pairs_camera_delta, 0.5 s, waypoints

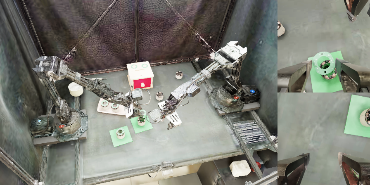R 141 166 1111, -16 71 68, -48 -66 57, 52. L 14 106 1162, 70 41 59, 11 75 -65, 41. Camera 1040, 0 -66 -75

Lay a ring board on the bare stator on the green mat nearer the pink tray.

R: position x=+0 y=+0 z=+0 rotation rx=+0.0 ry=+0.5 rz=+0.4 grip=+1 | L: position x=-3 y=+23 z=+9 rotation rx=+0.0 ry=-0.6 rz=+1.7 grip=-12
